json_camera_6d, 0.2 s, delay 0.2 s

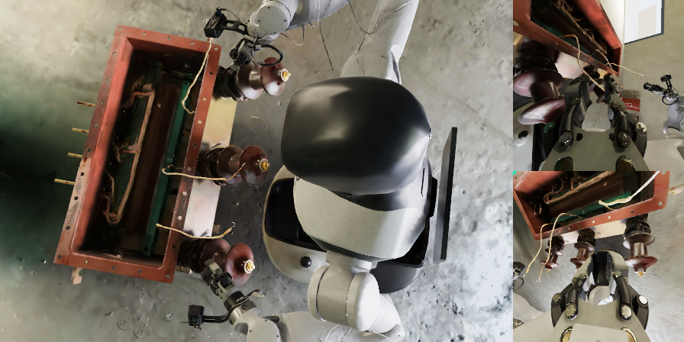R -60 -302 1135, -47 30 83, 33 -81 49, 24. L -129 262 1111, -59 -62 52, 6 -67 -74, 23. Camera 2134, 0 -17 -99
{"right": {"position": [-0.060, -0.302, 1.135], "rotation": [-0.817, -0.502, -0.284, 0.329, -0.810, 0.486], "gripper": 0.024}, "left": {"position": [-0.129, 0.262, 1.111], "rotation": [-0.805, 0.408, -0.431, 0.057, -0.669, -0.741], "gripper": 0.023}}

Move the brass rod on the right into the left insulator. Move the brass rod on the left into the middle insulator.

{"right": {"position": [0.030, -0.320, 1.213], "rotation": [-0.690, -0.722, 0.044, 0.555, -0.490, 0.673], "gripper": 0.023}, "left": {"position": [-0.051, 0.289, 1.157], "rotation": [-0.738, 0.674, -0.001, -0.344, -0.378, -0.859], "gripper": 0.023}}
